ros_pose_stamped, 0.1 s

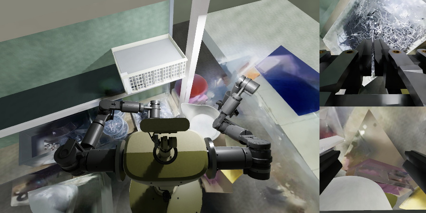R 394 -429 280, -6 -2 -100, -69 -73 6, 78. L 472 75 182, 34 8 -94, -42 -88 -23, 3. Camera -185 8 1387, 50 1 -86, -1 -100 -2
right_pose: {position: {x: 0.3940, y: -0.4290, z: 0.2802}, orientation: {x: 0.929, y: -0.370, z: -0.023, w: 0.020}}
right_gripper: {position: 0.0776}
left_pose: {position: {x: 0.4718, y: 0.0751, z: 0.1816}, orientation: {x: -0.956, y: 0.235, z: -0.155, w: 0.081}}
left_gripper: {position: 0.0031}

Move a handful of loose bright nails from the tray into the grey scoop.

right_pose: {position: {x: 0.3939, y: -0.4290, z: 0.2802}, orientation: {x: 0.929, y: -0.370, z: -0.023, w: 0.021}}
left_pose: {position: {x: 0.4719, y: 0.0442, z: 0.2296}, orientation: {x: -0.945, y: 0.275, z: -0.159, w: 0.070}}
left_gripper: {position: 0.0000}
